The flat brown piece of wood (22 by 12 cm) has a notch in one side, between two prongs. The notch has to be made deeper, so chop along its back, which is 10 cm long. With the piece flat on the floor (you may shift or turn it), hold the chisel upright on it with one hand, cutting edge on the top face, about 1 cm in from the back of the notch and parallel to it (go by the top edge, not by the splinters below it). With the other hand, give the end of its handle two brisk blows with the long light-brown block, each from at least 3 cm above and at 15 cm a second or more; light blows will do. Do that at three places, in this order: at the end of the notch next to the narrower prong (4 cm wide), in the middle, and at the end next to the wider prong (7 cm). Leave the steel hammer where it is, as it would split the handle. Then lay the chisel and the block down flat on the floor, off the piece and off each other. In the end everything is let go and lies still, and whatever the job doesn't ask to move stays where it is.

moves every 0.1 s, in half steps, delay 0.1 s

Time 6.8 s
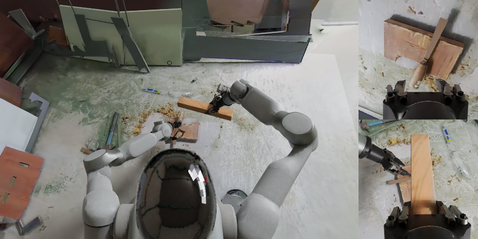C566 R547799399457590511532503595044e608687317 L505849401525582551405530498063e421754308

R541452524508460510490 L510530532505536524500
R529472521506478506490 L503530520503522516500
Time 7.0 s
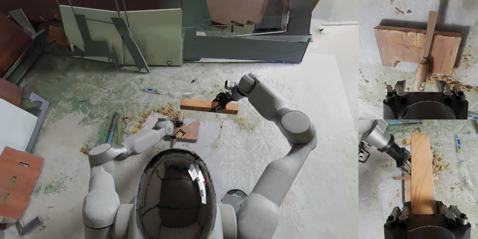C566 R552794400452588505513502599044e607686318 L507852404525583549403520514063e426751313

R521486515502492504490 L499524514502510508500
R506494508 L496514508
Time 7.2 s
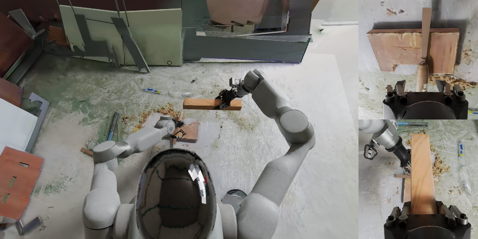C566 R555793401450587503507501600044e606687319 L507856406524584548404515522063e429750315

R498494506 L498504506
R492492504 L502496504
